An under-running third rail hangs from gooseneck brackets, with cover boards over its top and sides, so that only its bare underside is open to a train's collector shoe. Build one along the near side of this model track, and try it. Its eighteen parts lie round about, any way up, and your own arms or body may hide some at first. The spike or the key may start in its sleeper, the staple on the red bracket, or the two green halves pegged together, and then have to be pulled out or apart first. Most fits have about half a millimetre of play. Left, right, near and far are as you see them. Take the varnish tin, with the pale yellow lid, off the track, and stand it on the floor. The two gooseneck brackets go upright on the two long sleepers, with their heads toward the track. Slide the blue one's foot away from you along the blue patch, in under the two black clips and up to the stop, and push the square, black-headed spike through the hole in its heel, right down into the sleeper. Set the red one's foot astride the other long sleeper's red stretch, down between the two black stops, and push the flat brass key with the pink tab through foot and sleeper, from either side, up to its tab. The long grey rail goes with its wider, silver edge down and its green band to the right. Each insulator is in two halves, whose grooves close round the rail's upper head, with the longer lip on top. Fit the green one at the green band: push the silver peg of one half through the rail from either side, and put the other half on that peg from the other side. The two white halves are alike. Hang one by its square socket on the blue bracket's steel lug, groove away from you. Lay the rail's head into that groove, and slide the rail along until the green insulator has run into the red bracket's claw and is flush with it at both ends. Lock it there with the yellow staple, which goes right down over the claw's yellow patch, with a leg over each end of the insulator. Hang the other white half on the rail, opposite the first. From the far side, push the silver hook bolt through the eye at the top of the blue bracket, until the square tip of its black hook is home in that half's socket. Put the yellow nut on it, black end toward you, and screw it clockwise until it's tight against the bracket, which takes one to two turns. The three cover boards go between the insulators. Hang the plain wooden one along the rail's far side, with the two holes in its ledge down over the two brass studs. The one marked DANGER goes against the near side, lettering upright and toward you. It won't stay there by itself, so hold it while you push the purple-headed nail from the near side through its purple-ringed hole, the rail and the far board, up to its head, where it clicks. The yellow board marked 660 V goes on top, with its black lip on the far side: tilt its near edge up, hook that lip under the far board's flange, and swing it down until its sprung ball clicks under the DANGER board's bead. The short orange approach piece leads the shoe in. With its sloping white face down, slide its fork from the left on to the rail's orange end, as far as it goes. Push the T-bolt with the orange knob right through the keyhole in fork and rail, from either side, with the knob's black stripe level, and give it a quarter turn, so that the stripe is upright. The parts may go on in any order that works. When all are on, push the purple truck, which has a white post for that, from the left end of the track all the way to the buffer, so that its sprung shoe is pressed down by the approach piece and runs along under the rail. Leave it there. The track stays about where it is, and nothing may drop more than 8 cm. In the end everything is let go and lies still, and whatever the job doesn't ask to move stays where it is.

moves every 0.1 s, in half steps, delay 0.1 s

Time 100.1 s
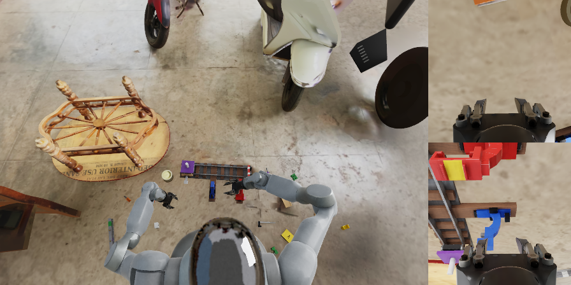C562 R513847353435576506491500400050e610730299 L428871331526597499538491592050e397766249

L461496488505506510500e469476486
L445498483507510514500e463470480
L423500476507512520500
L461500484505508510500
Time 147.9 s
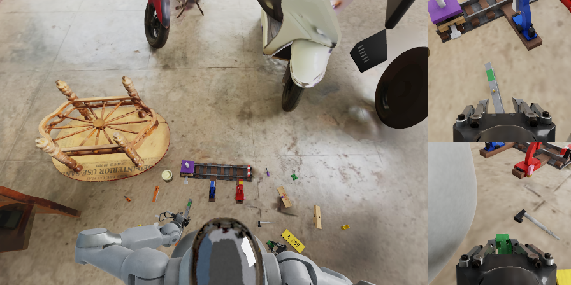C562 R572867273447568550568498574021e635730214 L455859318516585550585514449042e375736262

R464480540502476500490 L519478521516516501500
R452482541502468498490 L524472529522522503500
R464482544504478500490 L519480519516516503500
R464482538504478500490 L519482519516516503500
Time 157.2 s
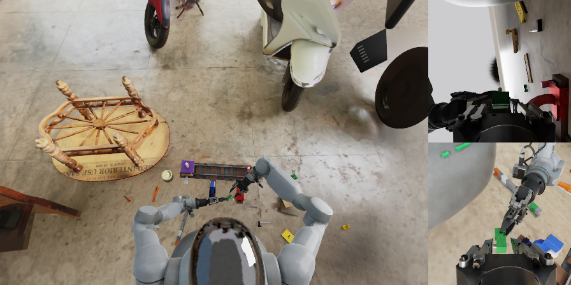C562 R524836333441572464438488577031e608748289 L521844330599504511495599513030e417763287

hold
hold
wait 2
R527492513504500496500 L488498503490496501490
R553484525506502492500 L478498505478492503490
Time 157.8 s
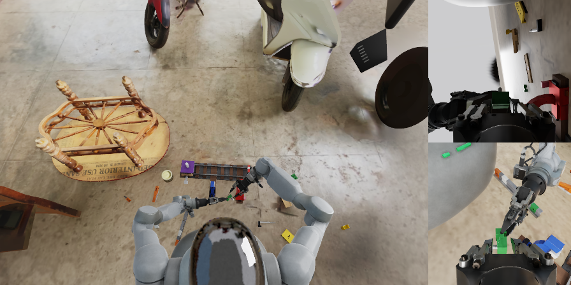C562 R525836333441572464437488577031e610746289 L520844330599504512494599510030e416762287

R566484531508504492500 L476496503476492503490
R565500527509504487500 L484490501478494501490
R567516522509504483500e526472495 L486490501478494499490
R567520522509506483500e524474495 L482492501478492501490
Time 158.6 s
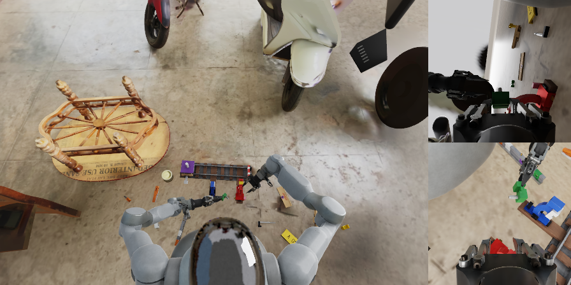C562 R549839342455586477440489579053e617739286 L512843332597513520491597479030e404756285

R545512514505504488505 L490492501486496501490
R545514514505504488500 L494492500486496499490
R559520521509504483500 L488496501480494501490
R571524520511506481500 L480496503478494503490
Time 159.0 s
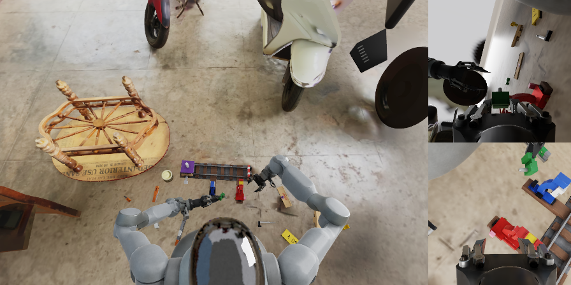C562 R560843346463591483441491580057e620737285 L509842333596517522491594466030e400753284

R547514514507504488500 L490492501486496501490
R545514512507504488500 L492492500486496501490
R557518519509506485500 L488496499480494501490
R571522520511506481500 L482494503478492501490
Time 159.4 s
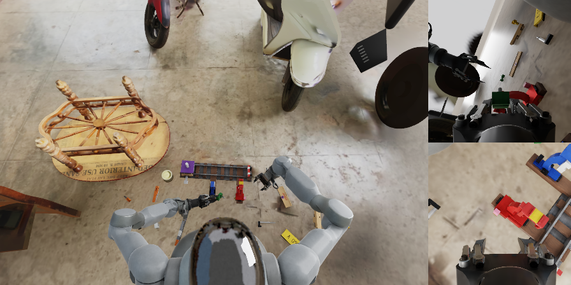C562 R570846350472595491443491582057e622736283 L505842333595521523491588454030e396750282

R549516511507504488500 L492494500486496501490
R545516510505504488500 L492492500486498501490
R559520517509506483500 L486494501480494501490
R569524520511506481500 L480494503480492501490
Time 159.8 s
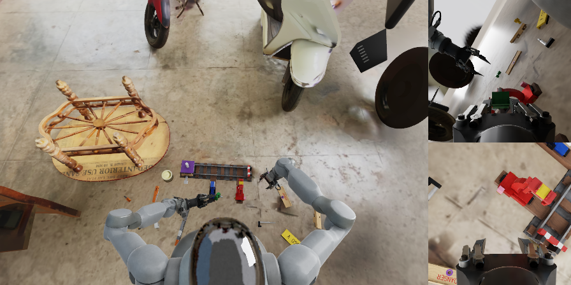C562 R581849354482598498445491583057e623735282 L502841334593526525493581442030e392747282

R549518509505504488500 L492494498486496501490
R547516510505504488500e501510490 L494492498486498501490e490480509
R561520519509506483500e501512488 L488494501480496501490e488476509
R567522522511508483500 L482496499478494503490
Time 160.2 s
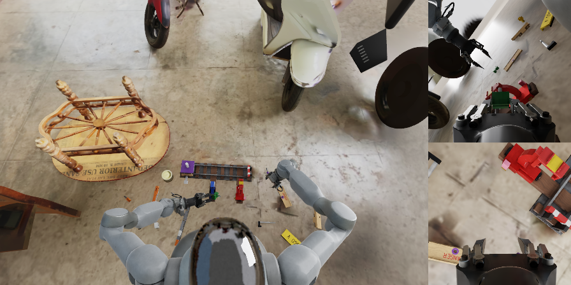C562 R592853356492600504446492584057e624735280 L500840335592530525494573432030e389744282

R545514516507504488500 L490496497486496501490
R547516512507504488500 L492496496486496501490
R561522517509506483500 L486498497480494501490
R573526516511506481500 L482494501478494501490
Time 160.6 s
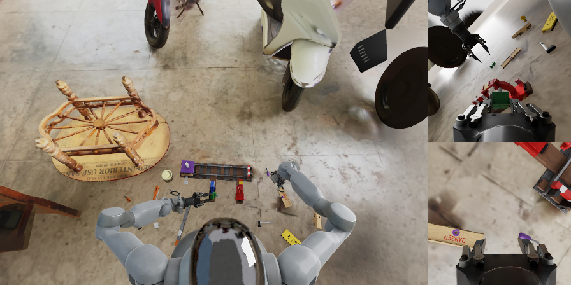C562 R603856361503599512448491585057e624736280 L497840336591534525497564423030e387741282

R547516512507504488500 L490496499486498501490
R545516510505504488500 L492494498486498501490
R559520519509506483500 L486496497480494503490
R569526518509506481500 L482496501478494503490
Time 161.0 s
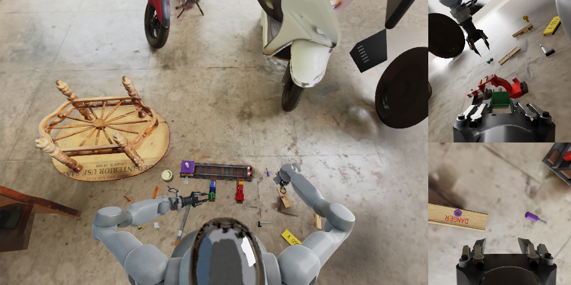C562 R613859365513597518450490586057e623738279 L493839336589539524499553415030e385738282

R544518508505504488500 L492496498486496501490
R543516512505504490500e490518497 L490496499486496501490
R557520519509504485500e486524499 L484496497480494501490
R567524520511508483500 L480494503478494503490
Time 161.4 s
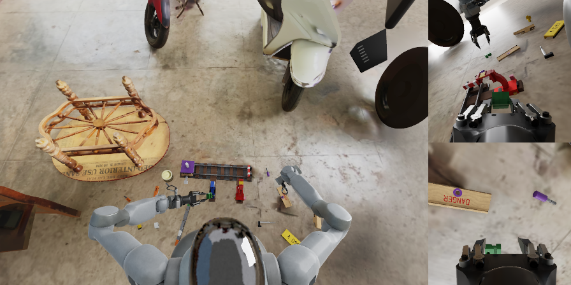C562 R624863368523594523452491587057e621740280 L491839337588543522502542409030e383735282

R543516512507506490500 L490496501486496501490
R543516512505504488500 L490496501488496501490e491500486
R553518515507504486500 L486498497482496501490e489498485
R553520513507504488500 L484494503484494501490
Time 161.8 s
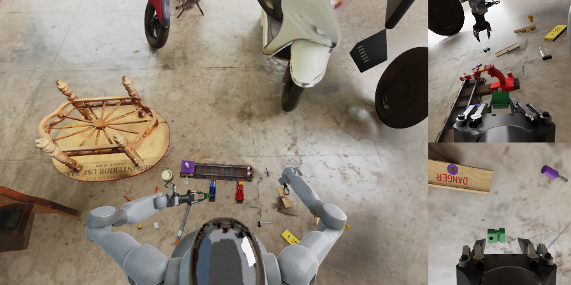C562 R634866372532590528454489588057e618744281 L487839337586547519505530405030e382733281

R545518510505504488500 L488496503488496501490
R530512504504504492500 L494496500492498500490
R510508501 L486496503484496503490
R504502498 L480494501476492503490
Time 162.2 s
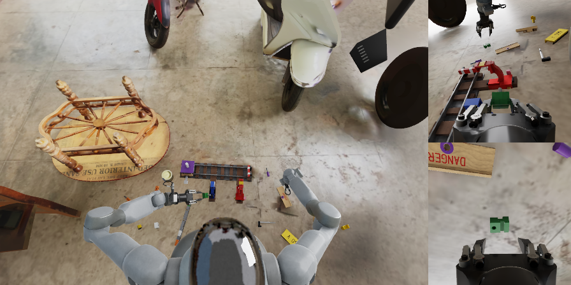C562 R640868373538588530455489589057e615746282 L485839337585550517508520402030e381732280

L480492505480494501490
L492496498490498501490
L490498505492496500490
L488496501488496501490
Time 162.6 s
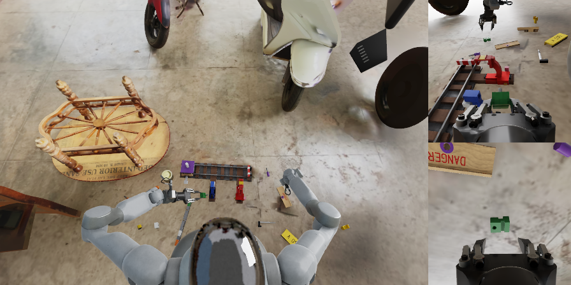C562 R640868373538588530455489589057e615746282 L482838338584552515511510401030e380730280

L486496503486496503490
L486496505488496501490
L486496505488496501490e496502492
L488498503492498502490
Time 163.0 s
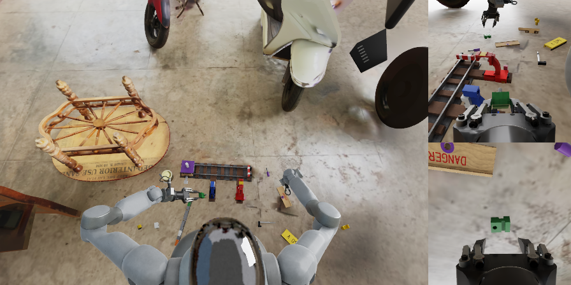C562 R640868373538588530455489589057e615746282 L479838338583555511514500401030e379729280

L496496504
hold
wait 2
R502526504
R504546508
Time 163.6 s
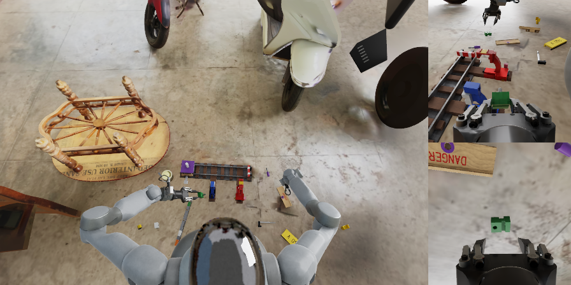C562 R641869374538587530455489589057e613747283 L479838339583555511514499401030e379729279

R502552506
R500540506498498500500
R504530504
R508524504
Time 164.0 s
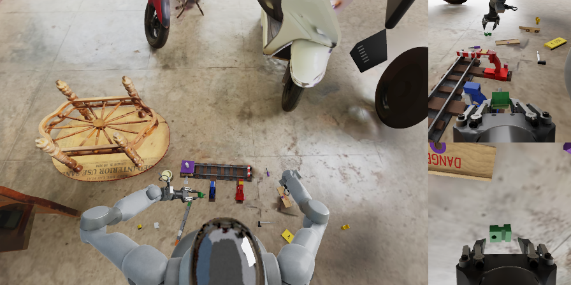C562 R641878375537588530454489588057e605752287 L479838339583555511514499401030e379729279

R508518506
R506516506
R504512506
R504512506
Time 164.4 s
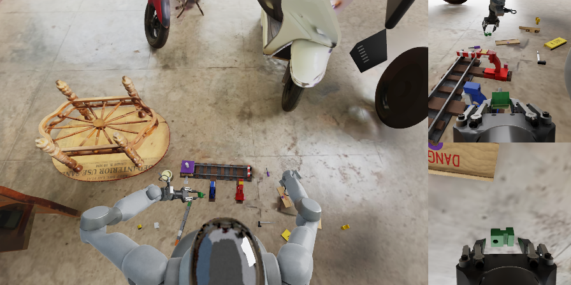C562 R643882375537588530454489588057e599754290 L479838339583555511514499401030e379729279

R504510506
R504506506
R502506504
R502502504500500500460
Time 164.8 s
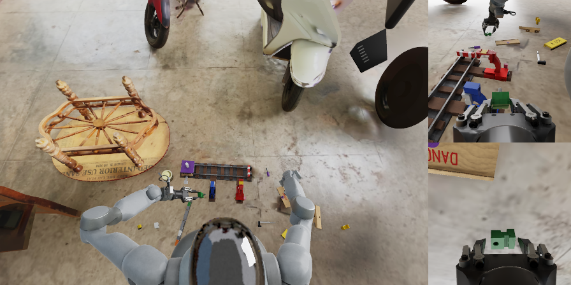C562 R644883376538588530454489588057e594756292 L479838339583555511514499401030e379729279

R498500502500500500460
R500498504500500500460
R500498504500500500460
R500498504500500500460
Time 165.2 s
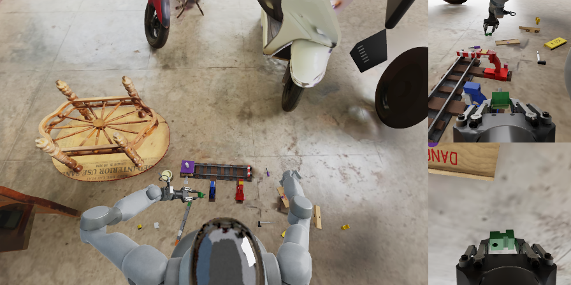C562 R644884376538588529455490589042e592756293 L479838339583555511514499401030e379729279

R498498504500500500460
hold
hold
hold
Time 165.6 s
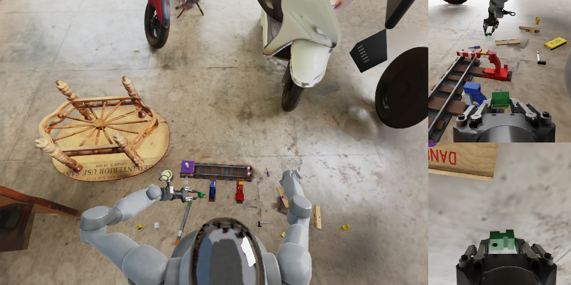C562 R643883376538588529455490589042e596755292 L479837339583555511514499401030e379729279

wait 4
R498468498500494498490
R496460496500492498490
R496434494502488498490
R491450486502476494490
R479470487502464492490
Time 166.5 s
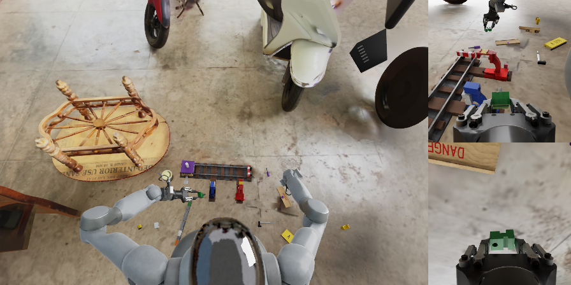C562 R643874376538587532448491585042e608750286 L479837339583555511514499401030e379729279

R480494471499462490490
R478502469500462492490
R482504459500462492490
R483502453500462494490
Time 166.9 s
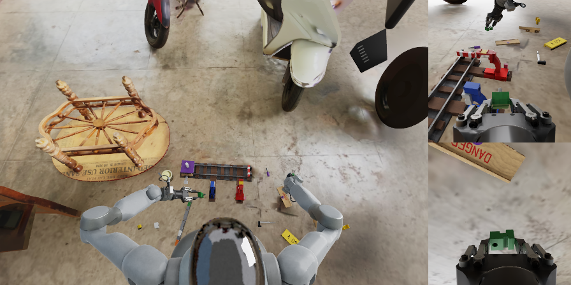C562 R639872372532584544424495565042e620744278 L479837339583555511514499401030e379729279

R483502439498462496490
R486500433498462496490
R486502427498464498490
R486502423496466498490
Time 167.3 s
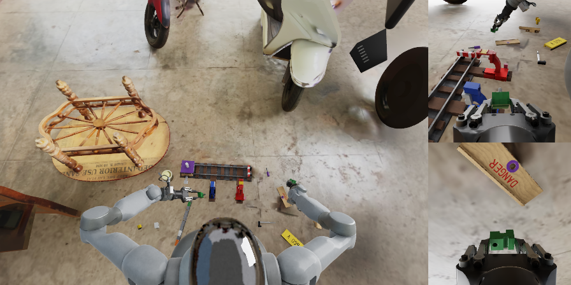C562 R635872361520583551409497541042e628738270 L479837339583555511514499401030e379729279

R493502446498478500490
R493500446498480502490e522484463
R487500437498474502490
R493500438496478502490
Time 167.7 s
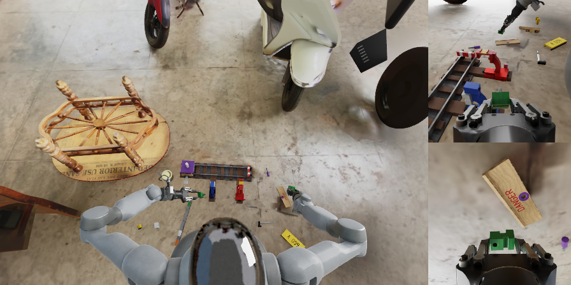C562 R632873350510584553403497523042e633733263 L479837339583555511514499401030e379729279

R497498440496478500490
R490500432496476502490
R492504422496476504490
R494502422496476504490
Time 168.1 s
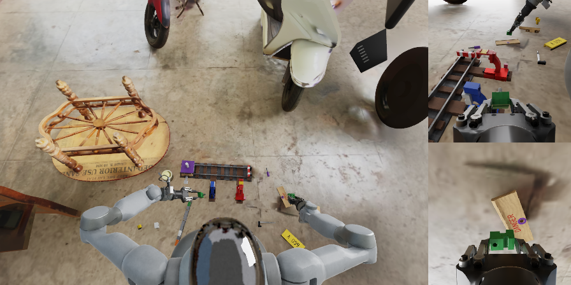C562 R630873338499586552400495506042e636729258 L479837339583555511514499401030e379729279

R492500424496478502490
R492502422496478502490
R493502448496486502490
R497504448496486502490
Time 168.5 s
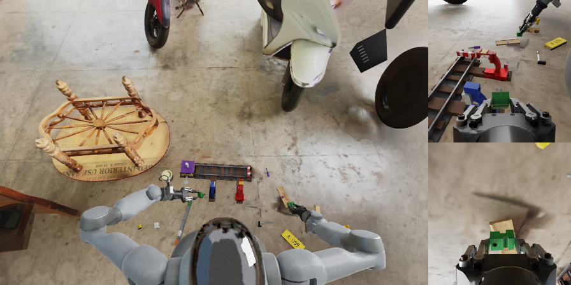C562 R629873325490587548401494492042e639725253 L479837339583555511514499401030e379729279

R489504446498482504490
R495510438496482504490
R499508450496486502490
R502504470498492500490e503500484
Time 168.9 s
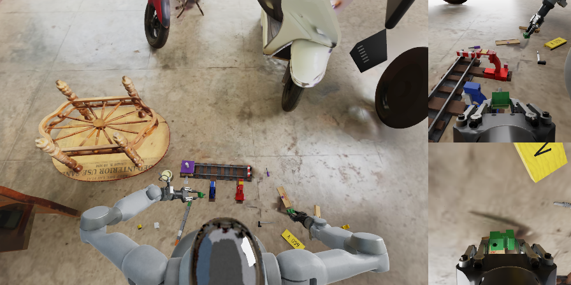C562 R626874316482587545403490480042e639724252 L479837339583555511514499401030e379729279

R501512484e499510490
R502516498
R500518502500498500490
R498518496
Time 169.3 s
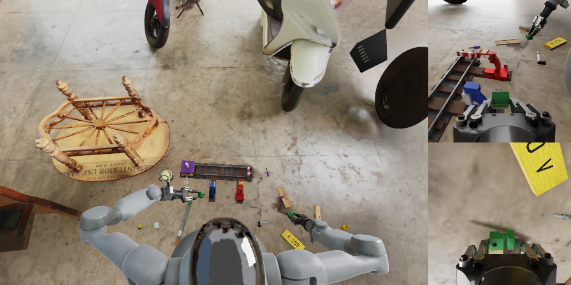C562 R626877314481588544403490478042e639726251 L479837339583555511514499401030e379729279

R500516496
R498516494
R498514494
R498514494500498502490
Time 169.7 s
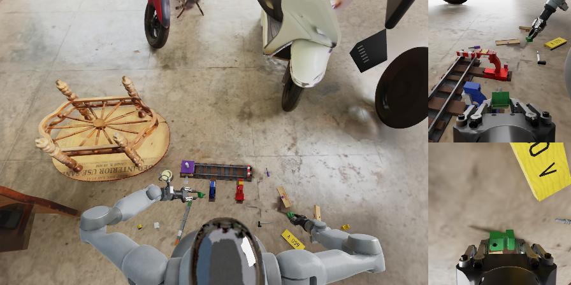C562 R626880313481588544403490477042e638728252 L479837339583555511514499401030e379729279

R500508496
R502504500
hold
hold
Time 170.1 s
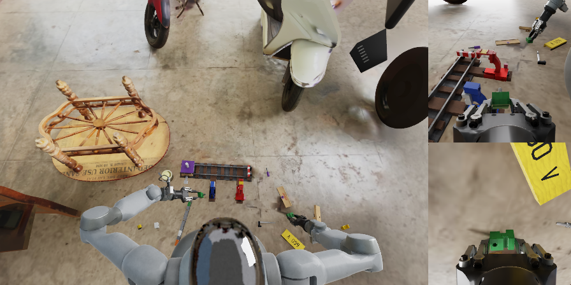C562 R626882313480588543403490476042e637729252 L479837339583555511514499401030e379729279

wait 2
R498502498
R498506496502502500490
R498508496
R498508496500502502490
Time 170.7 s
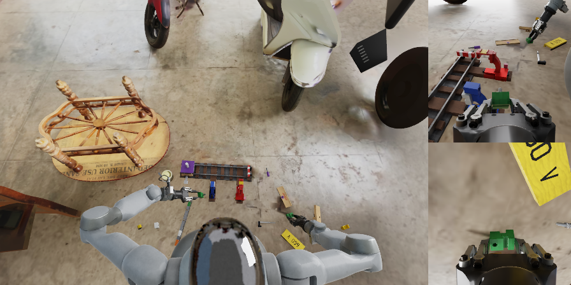C562 R626882312480587544403489477042e637730252 L479837339583555511514499401030e379729279

R500506500
R500506500
R500504502
R500504500
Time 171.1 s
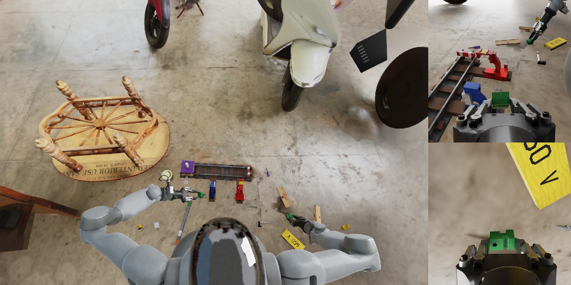C562 R626884312479587544403489477042e637731252 L479837339583555511514499401030e379729279

hold
R500500500
hold
R500498500
R500496498
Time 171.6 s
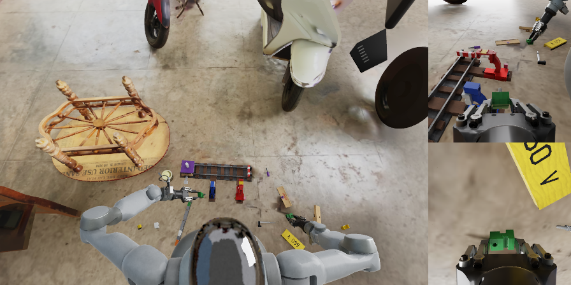C562 R626884312479587545403489477042e636731252 L479837339583555511514499401030e379729279

hold
hold
R502500500500500500514
R502500500500500500513
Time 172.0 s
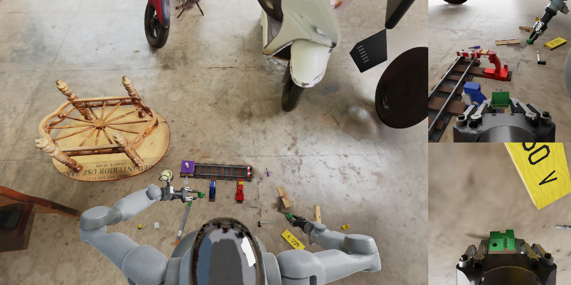C562 R625883312479587545403489477042e637731252 L479837339583555511514499401030e379729279

R500500500500500500511
hold
hold
hold
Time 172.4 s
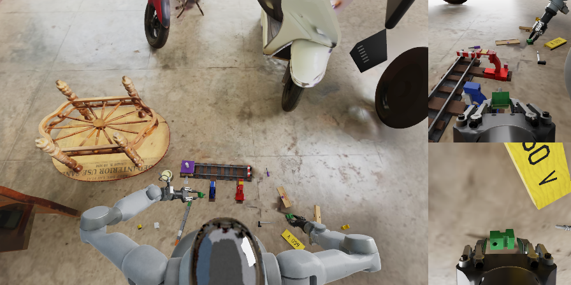C562 R625883312479587545403489477053e637729251 L479837339583555511514499401030e379729279

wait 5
R507468488504506502500
R513436473510514501500
R511442477514524503500
R498464492518530505500
R484482501518532505493
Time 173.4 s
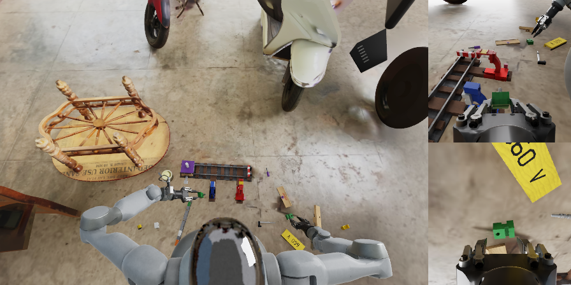C562 R628873308486581557401489492053e640725247 L479837339583555511514499401030e379729279

R484488501514534505493
R482490503512536505495
R482492505510536503500e495522476
R480496503506536504500e493524474
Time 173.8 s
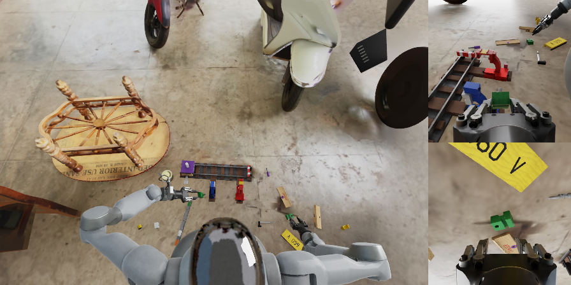C562 R627871307499576565402487514047e639727245 L479837339583555511514499401030e379729279

R483492513506538506500
R485490515504538504500
R484496505500538502500
R482498505498538502500e487530481
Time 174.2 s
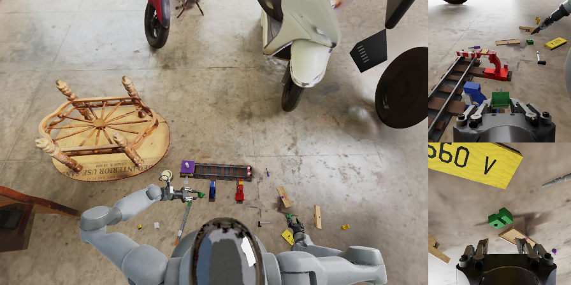C562 R626870307519575564411486543047e637732241 L479837339583555511514499401030e379729279

R482498507498538502500e485534477
R485494513498538502500
R483494515498538502500
R485496511496538500500
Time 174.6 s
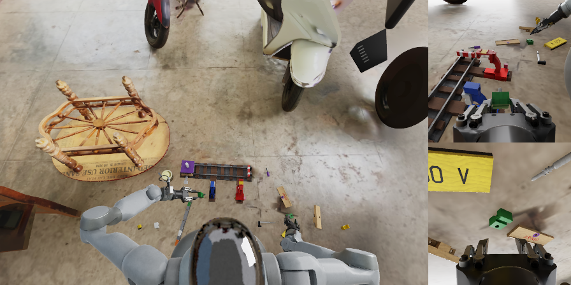C562 R624870306535576555424488564047e635738239 L479837339583555511514499401030e379729279

R484496509494538500500
R485496511494538502500
R485496513494538502500e468550494
R487496511492538500500e462554494
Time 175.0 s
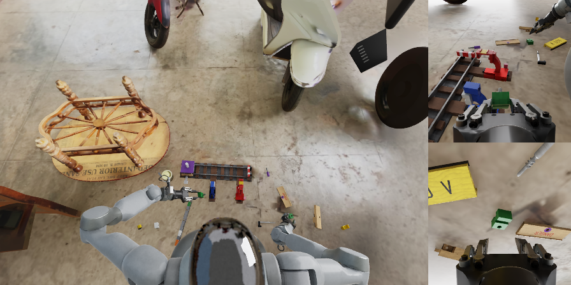C562 R622869306550579536448494585047e629747240 L479837339583555511514499401030e379729279

R486498509492538500500
R491498511492538500500
R491498511492538498500
R492498508496522498500e466538498
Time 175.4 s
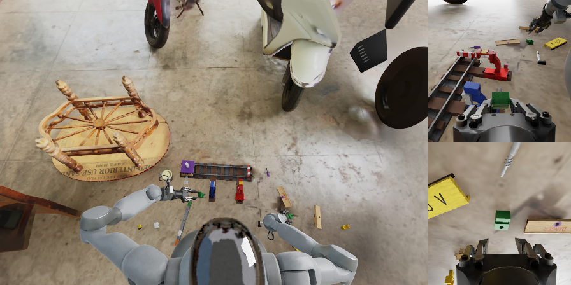C562 R620868306558580515474501596047e623755241 L479837339583555511514499401030e379729279

R492502508e479524481
R500504494
hold
hold
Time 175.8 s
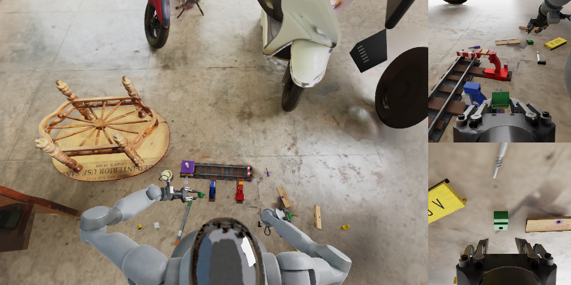C562 R619869307558580514476501597047e619760241 L479837339583555511514499401030e379729279

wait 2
R508524502
R516544503
R516548499e465532476
R512538499e462534470
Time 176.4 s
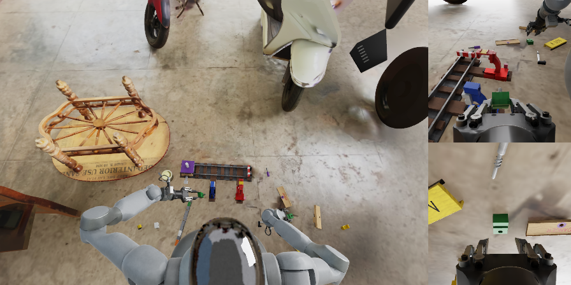C562 R622874308559580515475501597047e617762240 L479837339583555511514499401030e379729279

R510532497
R512522503
R512518501e479516481
R508514504e475520477
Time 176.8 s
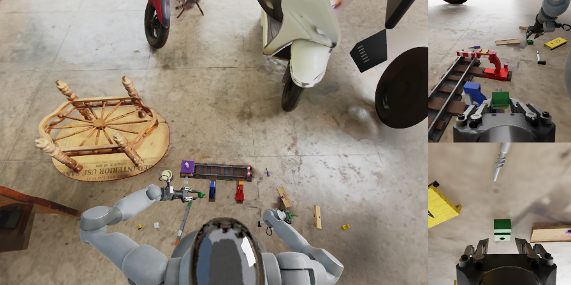C562 R624879309559580514475501597047e612766237 L479837339583555511514499401030e379729279

R504516498
R506512502
R506512502
R504510502e479514483
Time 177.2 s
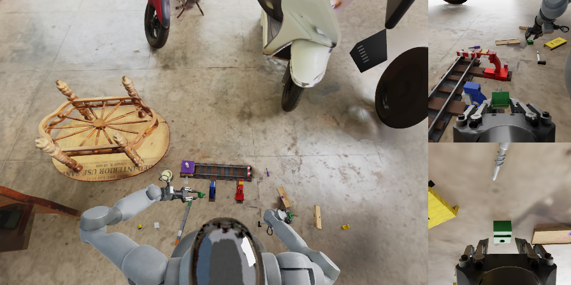C562 R625882308559580514476501597047e608769234 L479837339583555511514499401030e379729279

R502508502e477516479
R498506496502502502460
R500502500502500500460
R500500500500500500464
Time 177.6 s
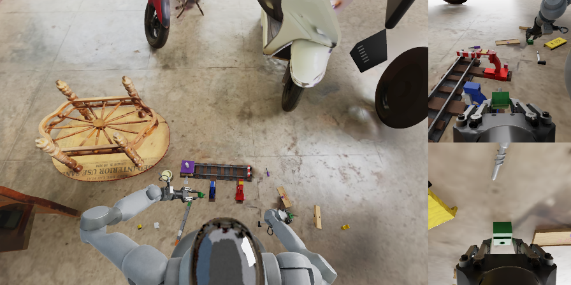C562 R626883308558580514476501597030e606770233 L479837339583555511514499401030e379729279

R500500502500500500471
R500500502500500500471
R498500502500500500471
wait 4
R490472501498500502490 L480516497500506506490
R482442501496498504490 L460532496501514514490
